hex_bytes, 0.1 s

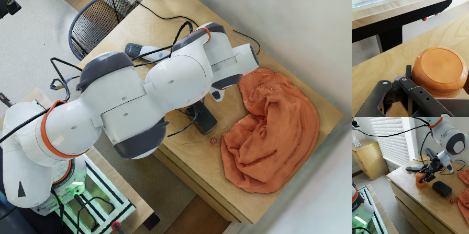R -49 1232 378, -80 58 -18, -24 -2 97, 67. Camera 1281, 0 97 24, 100 0 0

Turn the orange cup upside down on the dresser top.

800800800800800800B3D
